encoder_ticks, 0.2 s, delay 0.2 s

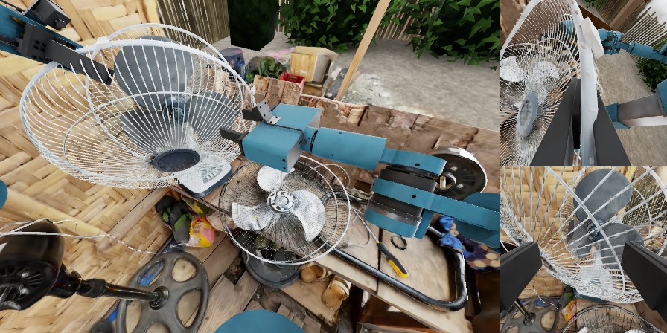R joints 151 -83 10 82 18 -13 -136, 576 88 507, 45 88 -14, 89 -45 0, 71. L joints -145 -71 101 -96 -94 104 -4, 503 262 643, -4 -87 -49, -79 -27 54, 2. Camera 270 4 727, 64 14 -76, 13 -99 -7
3768,1100,2165,2980,2248,1896,496,71,403,1240,3194,957,976,3234,1998,2

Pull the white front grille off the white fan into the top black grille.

3744,1113,2177,2984,2230,1927,540,72,403,1240,3194,956,976,3234,1998,0
